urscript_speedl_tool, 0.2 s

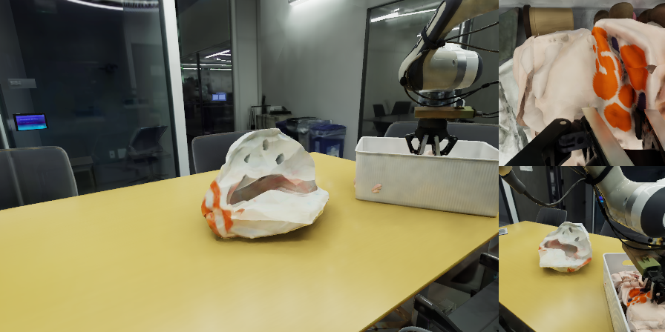R 544 235 835, -2 100 -3, -91 0 42, 32. Camera 343, -1 26 97, 100 3 0

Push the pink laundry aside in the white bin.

speedl(in_tool([-0.015, 0.027, -0.205, 0.01, 0.00, -0.02]), a=5)
rq_move(254)
